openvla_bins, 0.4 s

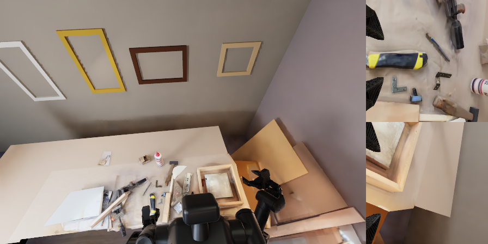R 481 395 1146, -39 -15 91, 89 -34 32, 95. L -237 666 1118, -12 3 99, 98 -17 13, 63. Camera 1336, -2 -66 -75

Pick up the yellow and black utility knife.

128 128 128 128 128 128 255 129 130 130 128 128 127 168
